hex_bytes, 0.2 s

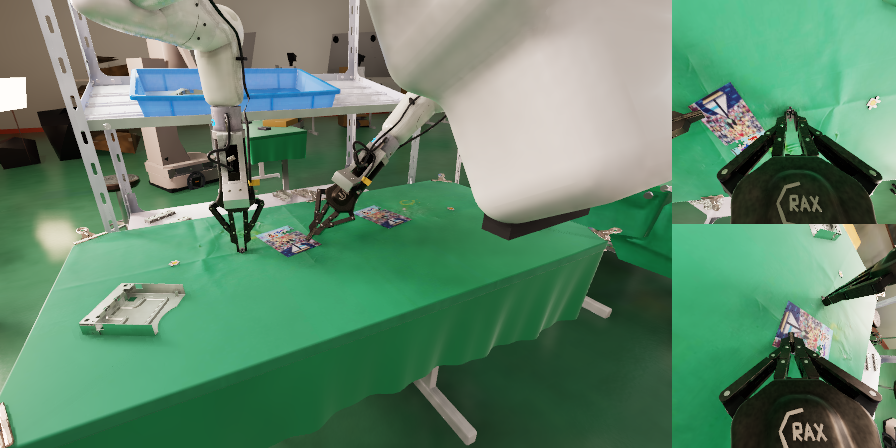R -61 360 744, -63 71 -31, -76 -50 41, 0. L -218 367 709, -1 100 -1, -96 -1 -27, 13. Camera 381, 0 40 92, 100 0 0

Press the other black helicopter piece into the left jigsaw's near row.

7E87ED81E800800800FFF7B97997748127FD6C4E7F
